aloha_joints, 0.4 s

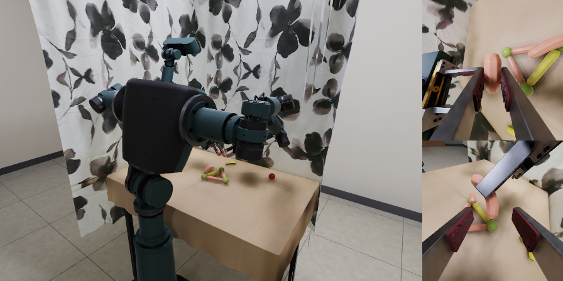R joints 7 105 67 29 76 90 -148, 430 1 137, -42 75 -50, 78 59 22, 46. L joints -130 -118 107 -96 -34 112 125, 396 35 140, -19 -74 -64, -30 67 -68, 16. Camera -573 -728 656, 72 61 -34, 65 -76 0
[-2.265, -2.057, 1.868, -1.674, -0.588, 1.946, 2.180, 0.19, 0.123, 1.841, 1.171, 0.506, 1.334, 1.573, -2.591, 0.53]

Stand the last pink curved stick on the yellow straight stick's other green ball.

[-2.265, -2.057, 1.868, -1.674, -0.588, 1.946, 2.180, 0.05, 0.202, 1.808, 1.169, 0.527, 1.323, 1.642, -2.571, 0.54]
